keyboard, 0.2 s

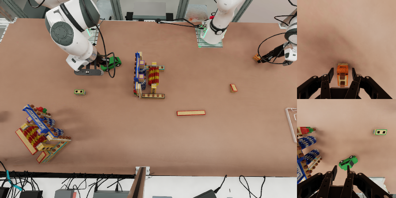R -261 677 431, 1 96 28, -100 0 2, 32. L 864 908 628, -17 97 20, -76 0 -65, 57. Camera 935, 0 95 32, 100 0 0

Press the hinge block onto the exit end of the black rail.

-
